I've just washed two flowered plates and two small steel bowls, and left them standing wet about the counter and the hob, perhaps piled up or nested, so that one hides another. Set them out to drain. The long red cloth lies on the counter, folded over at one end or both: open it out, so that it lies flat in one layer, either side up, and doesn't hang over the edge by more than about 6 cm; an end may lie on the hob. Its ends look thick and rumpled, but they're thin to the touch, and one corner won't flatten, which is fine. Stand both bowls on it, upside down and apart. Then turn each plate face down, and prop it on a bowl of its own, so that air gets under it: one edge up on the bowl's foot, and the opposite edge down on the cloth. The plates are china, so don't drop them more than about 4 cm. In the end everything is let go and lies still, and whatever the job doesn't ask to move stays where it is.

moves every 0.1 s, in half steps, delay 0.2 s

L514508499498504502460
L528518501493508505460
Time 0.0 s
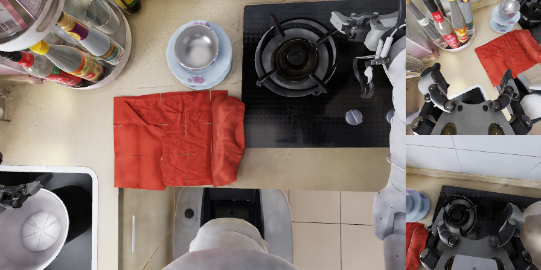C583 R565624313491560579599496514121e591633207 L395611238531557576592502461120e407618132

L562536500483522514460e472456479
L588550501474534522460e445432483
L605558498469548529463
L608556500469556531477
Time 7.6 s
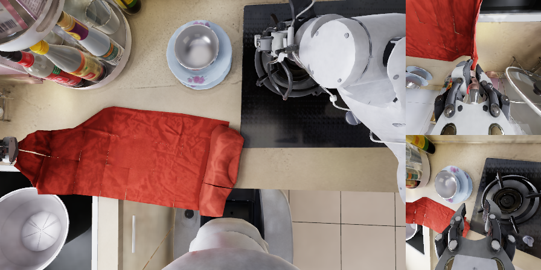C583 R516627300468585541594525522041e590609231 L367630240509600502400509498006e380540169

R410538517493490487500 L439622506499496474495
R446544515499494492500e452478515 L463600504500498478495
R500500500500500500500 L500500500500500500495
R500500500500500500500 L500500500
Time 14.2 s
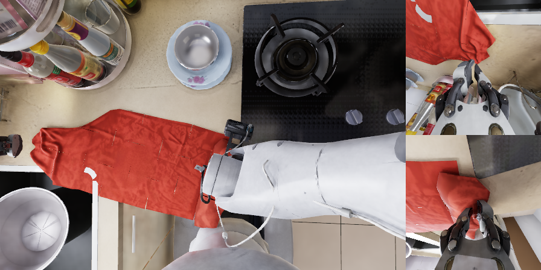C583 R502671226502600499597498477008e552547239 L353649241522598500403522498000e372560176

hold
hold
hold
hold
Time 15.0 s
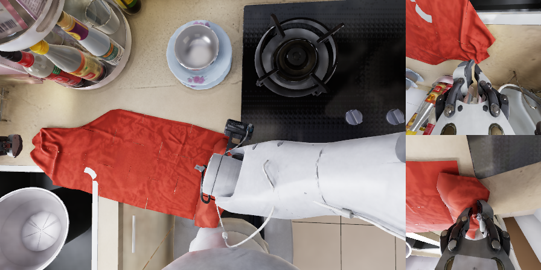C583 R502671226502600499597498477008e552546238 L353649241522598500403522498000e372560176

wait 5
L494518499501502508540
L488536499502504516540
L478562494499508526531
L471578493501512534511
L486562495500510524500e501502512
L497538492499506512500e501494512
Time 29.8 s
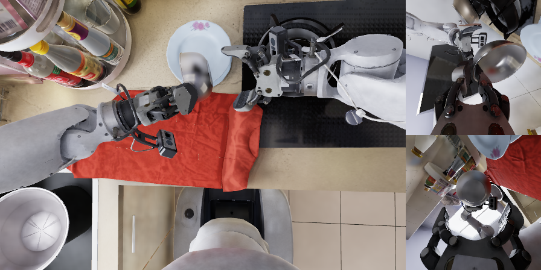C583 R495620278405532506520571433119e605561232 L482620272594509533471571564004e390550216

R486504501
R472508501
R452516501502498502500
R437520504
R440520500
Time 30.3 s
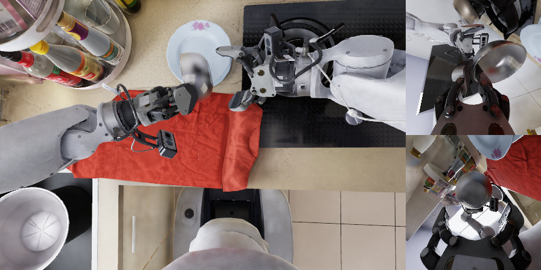C583 R491622279405531506519571433119e603562233 L482620272594509533471571564004e390550216

R448516499e468526521
R460514500e476526516
R466512501
R480506500500498500460
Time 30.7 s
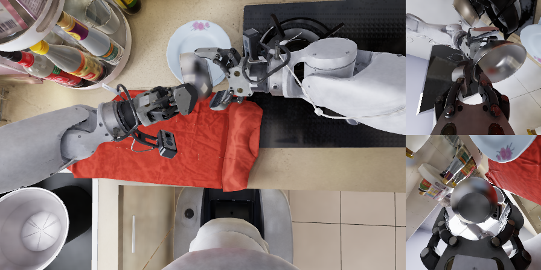C583 R481625280405531506519572433119e596565238 L482620272594508533471571564004e390550216

R492502499500500500460
R498502498500500500460
R500502498500500500460
R500502496500498500460
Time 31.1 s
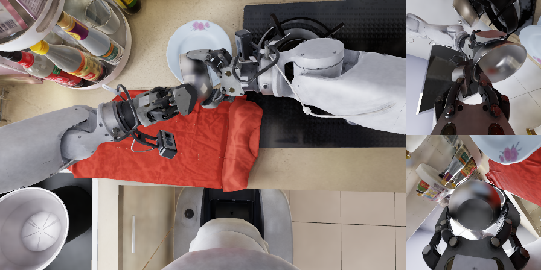C583 R477626280405531506519572433110e593567239 L482620272594509534471571564004e390550216

hold
hold
hold
hold
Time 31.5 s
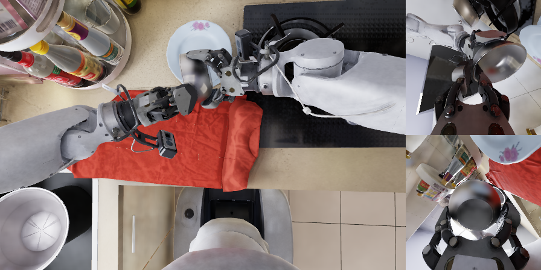C583 R477626280405531506519572433110e593567239 L482620272594509534471571564004e390550216

R500500498 L500500500500500500527
L500500500500500500527
R514494501 L486502495500500500520
R528488503 L471502489
R537494492521490488490 L443500482496498502500e457512442
R534500477543476476490 L424498477494496501500e446516418
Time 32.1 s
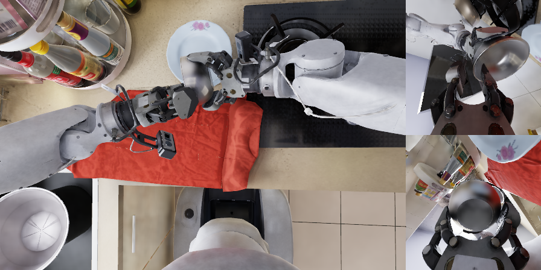C583 R479626279405531504520571433110e594567239 L481619271594508533472571565029e388550214

R502512462557462469490 L417490488472478497500
R471526451564456466490e459458508 L422486496452464495500
R448536437562450466490e440466514 L432478501447458489500
R440534432559448472490 L435478506447452485500e497448425
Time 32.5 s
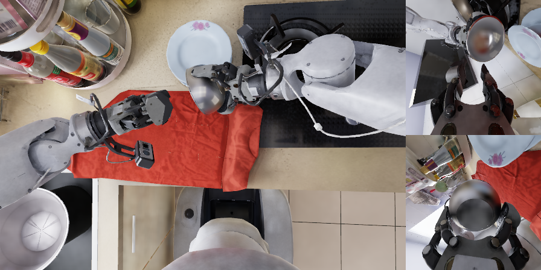C583 R483631272412548498545582465110e593559238 L467618268591512540467580550029e381549200

R437534430559446474490 L435482504448450481500e505448430
R439538428557444473490 L435474504452450473500
R439538428557442473490 L432478501453452469500
R441540426557442473490 L430480497453454465500
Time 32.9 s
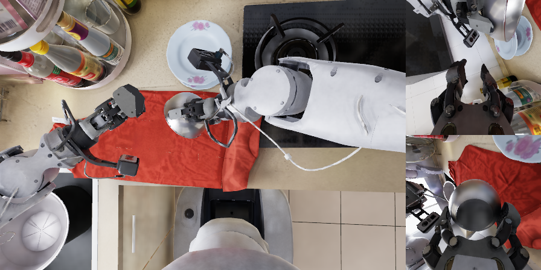C583 R473640258427568492565573521110e578552240 L455613269575521563470595504029e381538186

R443542424557442471490e391476487 L430480493455460465500
R445542426557442469490e389484479 L430480493457466468500
R446544430553442471490 L446482497472478479500
R450550433551442469490 L460486498487488489500
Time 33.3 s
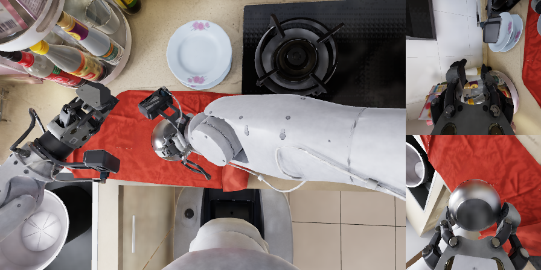C583 R464651245446584497558540571110e556546238 L442608268559528576500594465029e387527177

R466554457543456472490 L478496500494494495500
R479552472530468479490e442542492 L488500501
R491548491515484489490e488560523 L496504498
R489542489 L496504498
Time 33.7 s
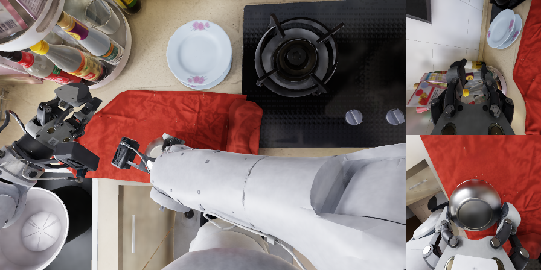C583 R457661236463592511532502595110e534545232 L436605268555531577510590457029e389524172

R496534500 L498504498
R498530504e514548523 L498504500
R496516504500502502514e516538520
R498508500498504502512
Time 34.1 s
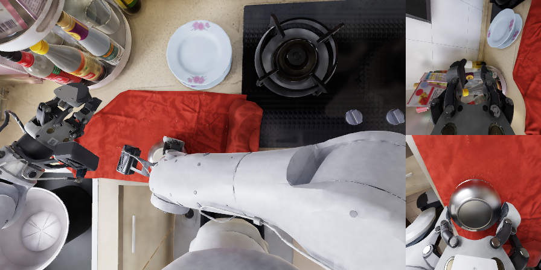C583 R456669234465593512527497596110e532554234 L436605268555531577510590457029e389524172

R504506498498502498510
hold
hold
R498498504
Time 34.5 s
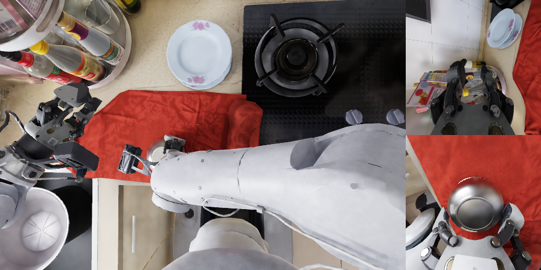C583 R456671234465593512528498596119e534558237 L435605268555531577510590457029e389524172

R498498502
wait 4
R506484499
R510472497
R522444496e551482517
R533424495e569474519
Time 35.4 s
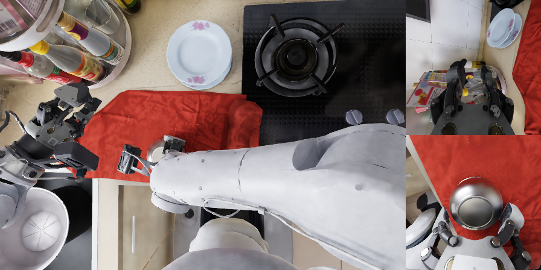C583 R457669234465593512528498596119e536557237 L435605268555531577510589456029e389524172

R556420499500498504500 L508516503502502498500
R583428510504494502500 L517530508506502497500
R615448515 L537564512515506491500
R632462511502504498500e633468497 L553592515523510486500
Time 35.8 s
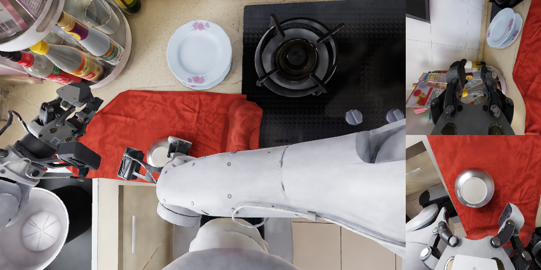C583 R465656233464593512527498596119e549550239 L436607269555530578510590458029e386529174

R631472501e635484491 L568612523518512498500
R615472491496504502500 L575610531515510513500
R581478494 L570590541518508524500
R554484499 L561582550523504530500e542758442
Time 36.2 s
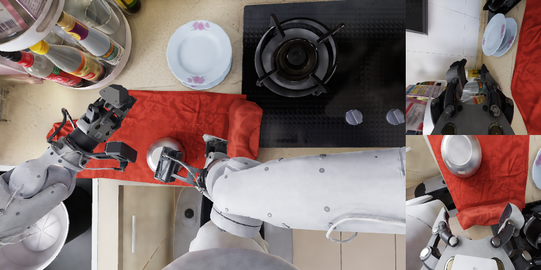C583 R489648234465593513527497596119e571543238 L448627272563521575506595468029e375559180

R526492501 L547552549520502522500e547660489
R510498499 L535528534513502509500
L513510515506502505500
L506504503
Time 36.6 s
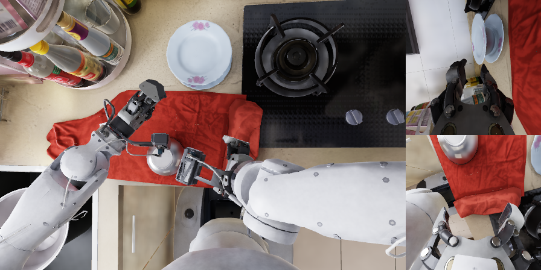C583 R498646234464593512528498596119e583541234 L459643279562524575487597480029e378600171

L502494502
L502496502
L502496502
hold
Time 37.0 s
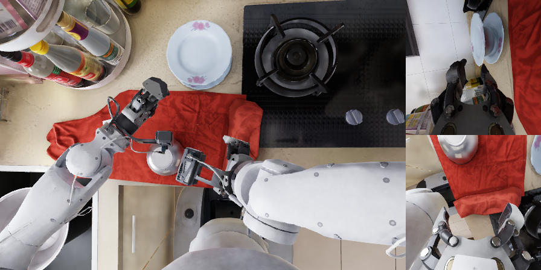C583 R498646234464593512528498596119e583541234 L460645280562524575486597481029e379604172

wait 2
L506512505
L509526509
L515538513
L519542516
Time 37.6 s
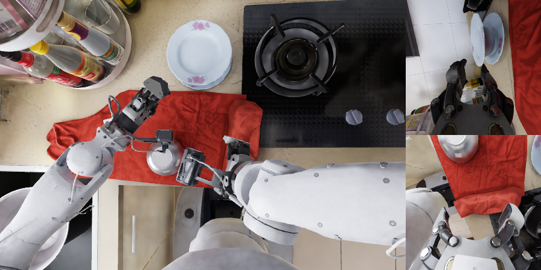C583 R498646233464593512528498596119e583541234 L460646281562524575485597481029e380605172

L520536520
L522526524
L525514529
L527506531
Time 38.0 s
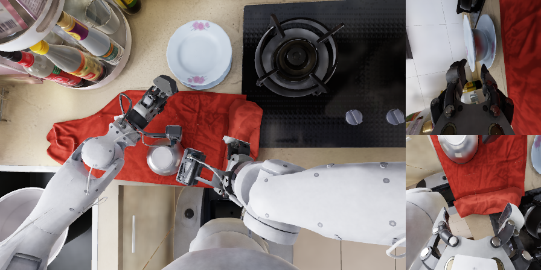C583 R498646233464593512528498596119e583541234 L464654284562524575485597481029e385613175

L525502529
L522500526
L513500515502500498470
L503498506502500498470
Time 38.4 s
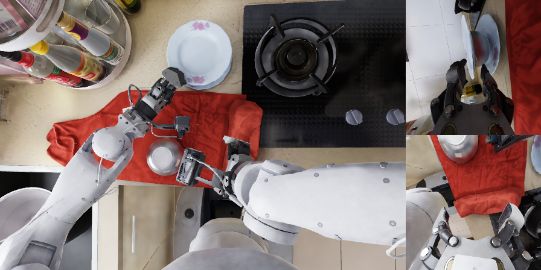C583 R498646233464593512528498596119e583541234 L468656290562524575486597481029e389618179

L500500500500500500482
hold
hold
hold
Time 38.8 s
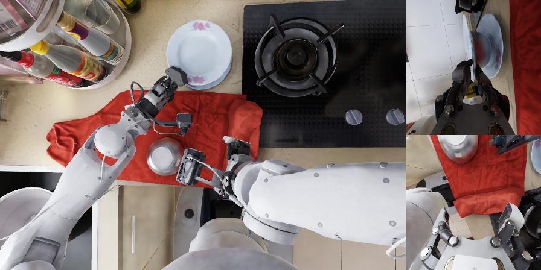C583 R499646233464593512528498596119e583541234 L469656291562523575486597481004e390619180

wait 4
L500484500
L500468500
L498440502498498496497
L498422502497498494497
L489412489479492470497
L480414476461484446497
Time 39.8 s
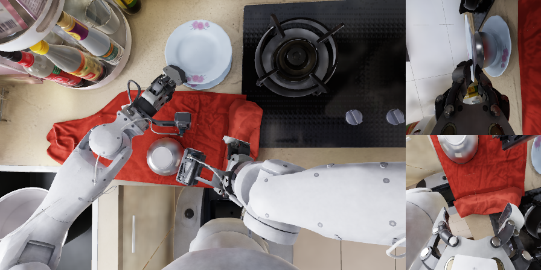C583 R499646233464593512528498596119e583541234 L469649291562525575487597478003e388617179

L473430463450482437497
L472444453444482434497
L473458447440482438497
L476464441438482440497
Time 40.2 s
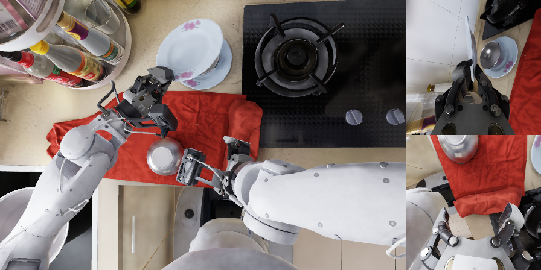C583 R499646233464593512528498596119e583541234 L466633285563524573527582450003e385613173

L480474438435482441497e507494432
L482480434433482441497e513496433
L486486432429480441497
L491492431427480445497
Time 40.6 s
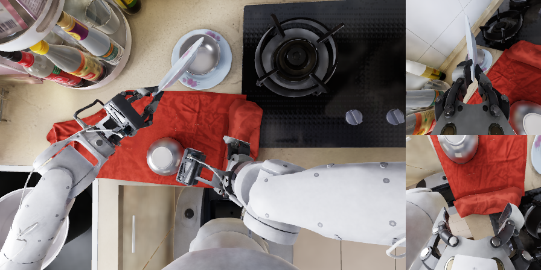C583 R499646233464593512528498596119e583541234 L462626273566530569561531427003e384610161

L495500427423480448497
L497504425421480448497
L501510426420482452497
L505516428416482454497
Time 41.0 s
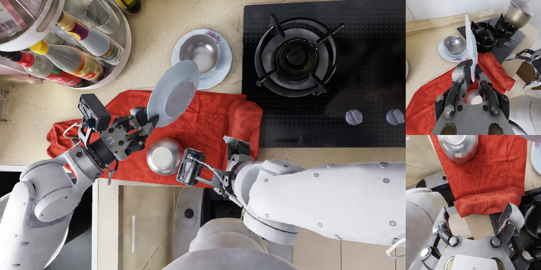C583 R499646233464593512528498596119e583541234 L460625260571538559571463439003e386607149

L509526431416482458497
L513534433415482462497e514504477
R500502516500504500460 L511540451429484469497e511508489
R501502532500508500460 L509542467444488474497
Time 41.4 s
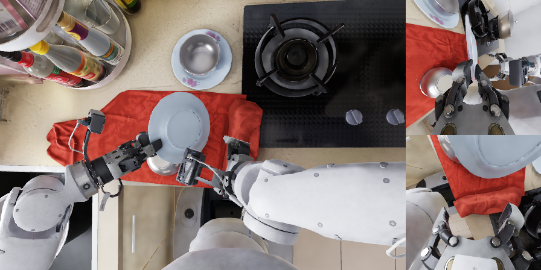C583 R499646233464593512528498596119e583541234 L461630246578546543556418487003e387604143

R497504570498530502460 L504544484471494487497
R496508598494548501460 L502544496490500497497
R497506618491562505462 L500538502
R496502624491568507476e510562525 L500532502
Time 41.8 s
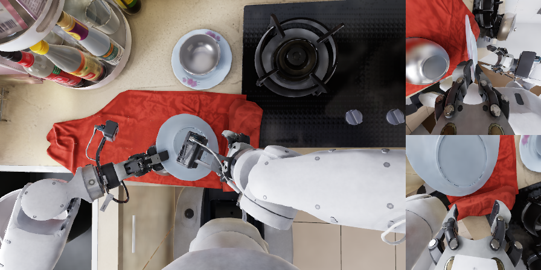C583 R499646243467593517541499591071e583543235 L462639240582548533544412519003e389605142

R496498626491570509490e508568525 L492528497500498498517
R494496624489570511500 L486528495500498498517
R496494626491568511500 L479536492498498500513
R494494628493566511500 L477540490
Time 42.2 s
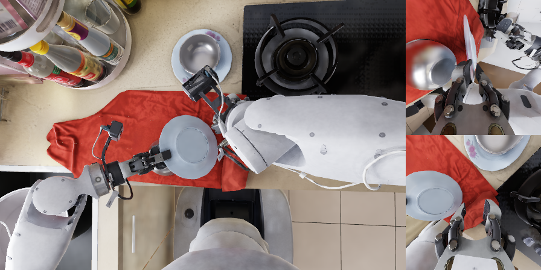C583 R498646267473593526579506561041e583553239 L461645240582547533543412518011e389606142

R491504618493564511500 L479536490
R488514607495562510500 L481532490
R487526567495540508500 L488518495
R487530535497522506500 L496510498
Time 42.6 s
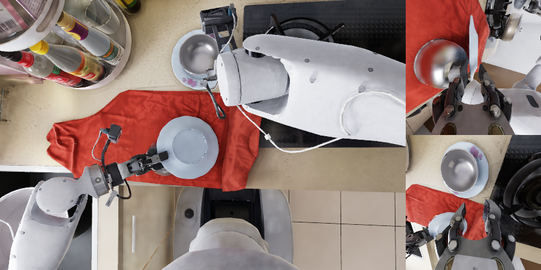C583 R496646292481593533598514517040e578562243 L457652238582547533543412519019e390606141

R491520511498510502500e476498502 L485502490
R494508501e480478500 L467502485
R500498504 L457502484
R499498506 L457502484
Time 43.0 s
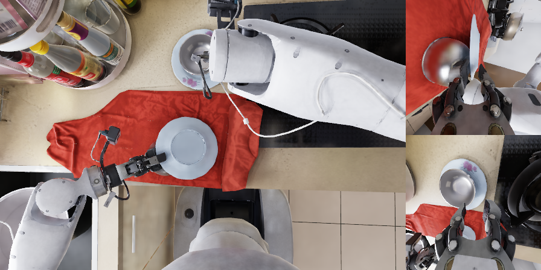C583 R494650298483593533599517502040e572567245 L454653237582547533543412518019e390605140

L463484486
Re486472497 L469468489
Re484464494 L475460492
R506496505 L477460490
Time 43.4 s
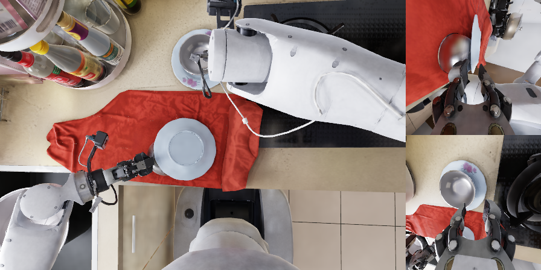C583 R494650298483593533599517502040e571565245 L447651234582547533543412519019e390602136

L485476492
L494492497
hold
hold
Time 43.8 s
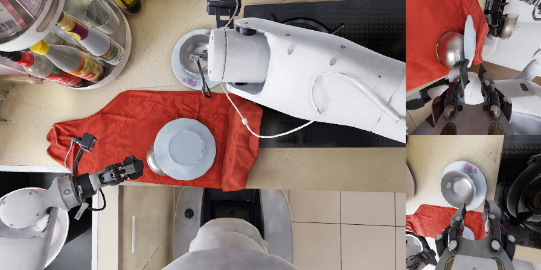C583 R494650299484593534599516502040e570561244 L443645233582547533543412519019e391599133

hold
hold
hold
hold
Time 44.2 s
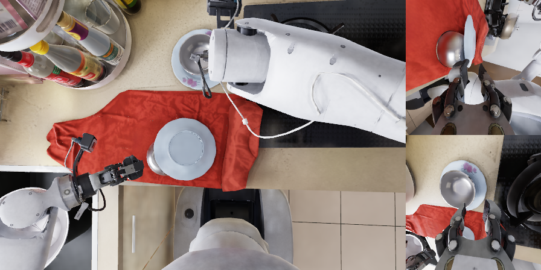C583 R494650299484593534599517502040e569561244 L443645233582547533543412519019e391599133

hold
R495518508
R492536515
R494552520
R492560519
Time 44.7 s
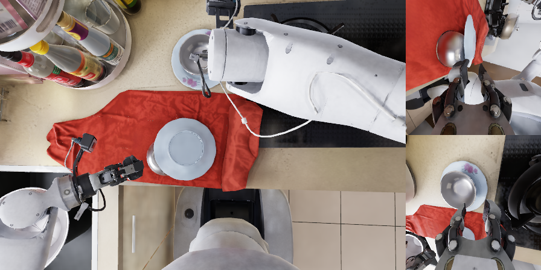C583 R494651300483592534599517502040e568562244 L443645233582547533543412519019e391599133

R492554515e468524503
R493544511e470518501
R497522508500500498460
R500510502500500500460
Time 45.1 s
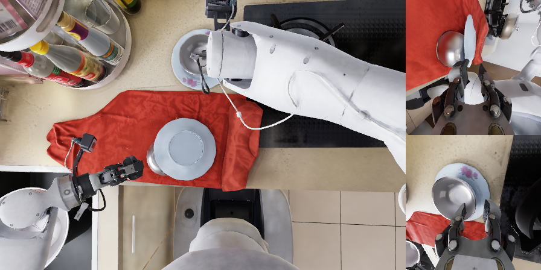C583 R492661303483593534599517502040e563567245 L443645233582547533543412519019e391599133

R500504500500500500472
R502502500500500500492
R502502500500500500495
R502502500500500500495
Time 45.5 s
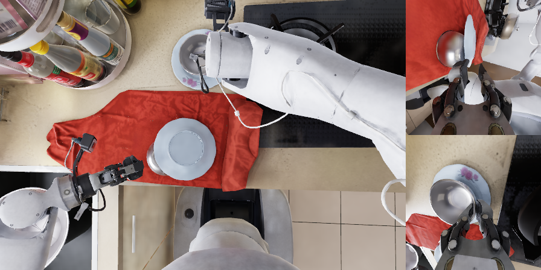C583 R491663304483593534599517502006e561568245 L443645233582547533543412519019e391599133

R502502500500500500495
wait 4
R500484500 L497492510504500498540
R500466500 L496482520506498497540
R496440498495504506495 L492458541519494494540
R492420495491506513495 L486438559533490493540
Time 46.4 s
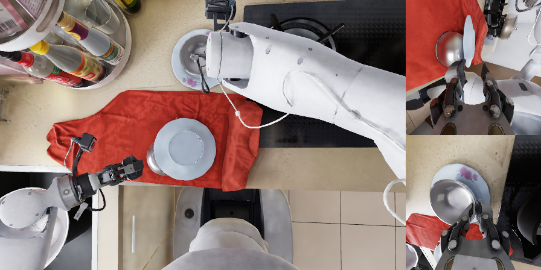C583 R492662304484593534599516502006e562567245 L443644233582546534542411518041e391600133

R474426475473512532495 L477422572545484492540
R460438454455520548495 L472416578551482493540
R452454439447522553495 L476424578545482494527
R448464435445522553495 L483436575539482494514
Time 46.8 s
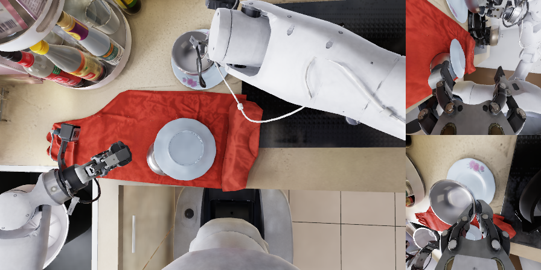C583 R488650298471594521595531492006e567564245 L440631245581532550537407499099e394605134

R445470428441520551495 L501464554527488495500
R447472427441516549495 L513488535512494497500
R449472427439514548495 L510496517
R451472427437514548495 L503498506
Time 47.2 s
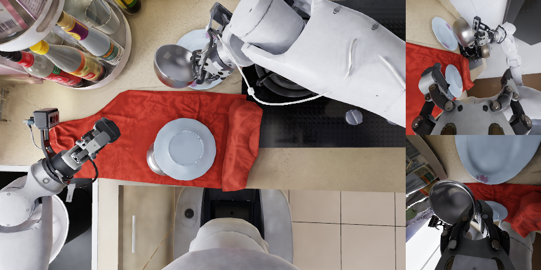C583 R477641284440580491576553462006e575572245 L438621257576516563535408481119e396612137

R453470429437510546495e513560493
R455468429437508546495e505562492
R456466431442504541495
R458468432448502537495
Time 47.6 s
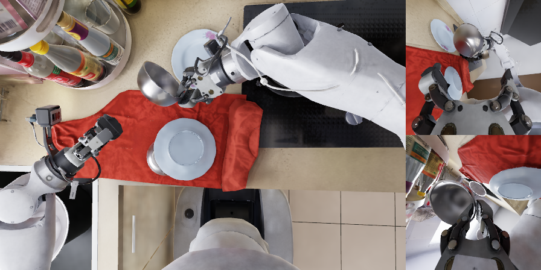C583 R467633269417545468554550432006e579584244 L439620258576515564534408481119e396613138

R465470448465500525495
R474478461481500514495
R485482485491500507495
R495492493
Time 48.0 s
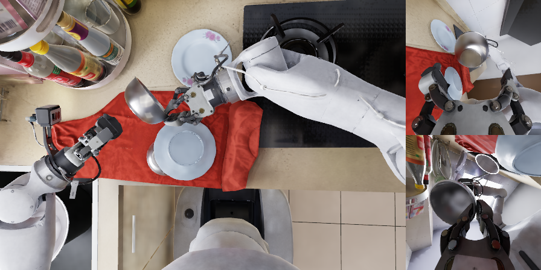C583 R460628258410516460543537418006e578594242 L439620258576515564534408480119e396613138

R500494502
R498494502
R498492502
R498492502
R498494502
R500496502
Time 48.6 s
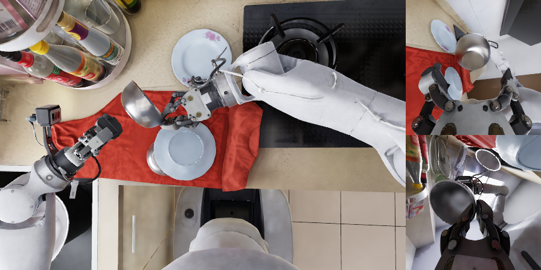C583 R459627257410513459543536417006e578595242 L439620258576515564535408480119e396613138

hold
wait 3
L511502509
L522504518
L539508532
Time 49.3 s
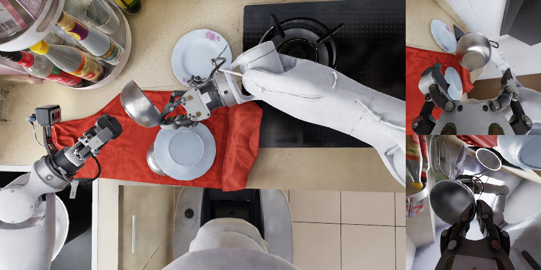C583 R459626257410512459542536417006e578595242 L439620258575515564535408480119e396613139

L550508539
L549506537
L541504532
L534504525
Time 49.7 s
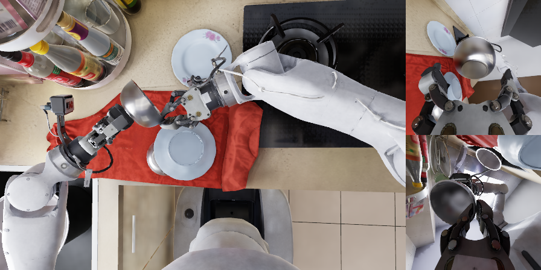C583 R459626257410512459542536417006e578595242 L447622265575515564535408481119e395616145

L528504521
L515502512500500498460
L506500505500498498460
L502500500500498500460
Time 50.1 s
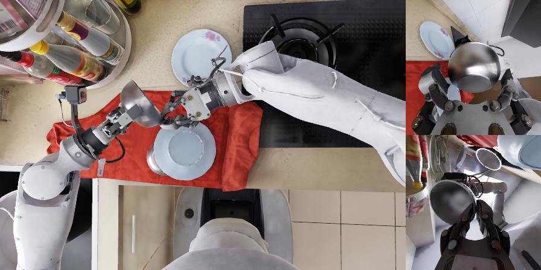C583 R459626257410512459542536417006e578595242 L453623270575515564535408480114e394618151

L502500498500500500460
L500500498498500500460
hold
hold
